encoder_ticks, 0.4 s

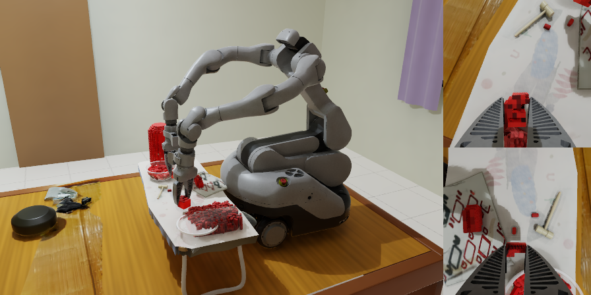R joints 44 -15 -135 -61 59 -21 46, 579 -89 60, 0 17 -99, 100 0 0, 37. L joints -21 31 87 -58 -22 46 -57, 616 206 62, 7 -16 -98, -90 -45 0, 50. Camera 958 1697 854, -31 -89 -34, -94 33 0
2547,1872,508,1355,2717,1808,2570,37,1804,2405,3042,1386,1795,2573,1404,50

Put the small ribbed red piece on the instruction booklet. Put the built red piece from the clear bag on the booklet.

2579,1810,529,1213,2804,1687,2443,31,1821,2464,3028,1184,1773,2676,1462,42
